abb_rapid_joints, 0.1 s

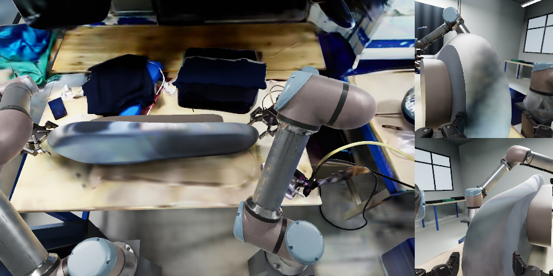R joints 63 -48 86 -46 -62 9, 453 -248 114, -56 82 -14, 83 55 -8, 70. L joints 119 -43 66 -33 -122 -10, 413 522 166, -48 -87 -15, -88 47 10, 75. Camera -103 -20 1004, 52 -3 -86, -7 -100 -1
T_ROB_R: MoveAbsJ [62.8,-48.3,85.9,-46.1,-61.8,9.3], vmax, fine, tool0;
T_ROB_R: g_MoveTo 70.4;
T_ROB_L: MoveAbsJ [118.8,-42.5,65.9,-32.8,-121.9,-9.8], vmax, fine, tool0;
T_ROB_L: g_MoveTo 75.0;

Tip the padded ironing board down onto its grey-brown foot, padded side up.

T_ROB_R: MoveAbsJ [59.6,-52.9,96.6,-54.5,-54.8,10.8], vmax, fine, tool0;
T_ROB_R: g_MoveTo 80.7;
T_ROB_L: MoveAbsJ [119.1,-53.9,78.3,-49.0,-125.0,-24.4], vmax, fine, tool0;
T_ROB_L: g_MoveTo 81.5;
